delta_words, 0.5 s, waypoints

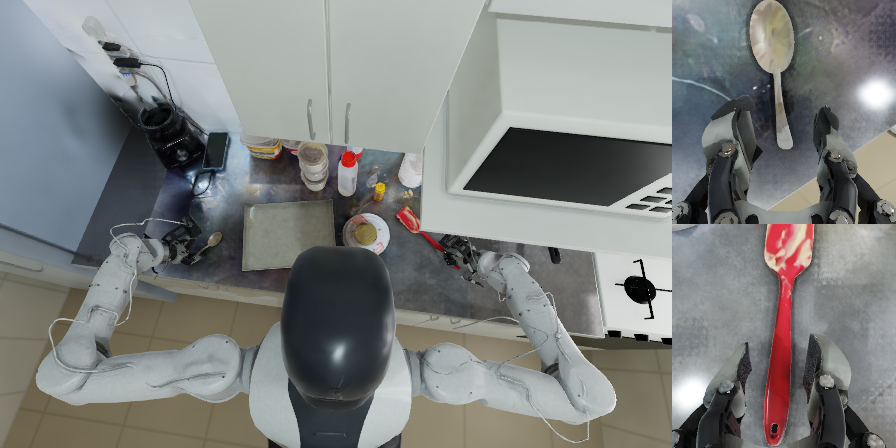R 359 1078 336, -49 69 54, 70 -7 71, 47. L -489 1081 321, 32 90 30, 68 1 -74, 48. Camera 1126, -1 93 36, 100 1 0

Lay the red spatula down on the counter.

R right 8 up 55 near 5 tipaway 1 open 13 L left 10 up 53 near 5 tipaway 1 open 12
